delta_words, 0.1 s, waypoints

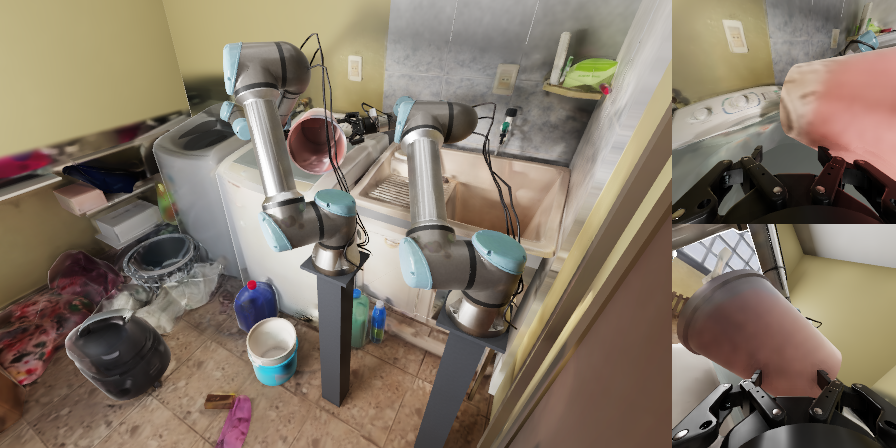R 8 435 1367, -98 16 -7, -16 -60 78, 88. L -189 468 1399, 76 48 44, 47 7 -88, 87. Camera 1442, 0 56 83, 100 0 0

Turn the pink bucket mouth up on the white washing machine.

R left 3 down 17 away 3 tipnear 1 L left 1 down 14 away 3 tipaway 1 cw 1 open 1
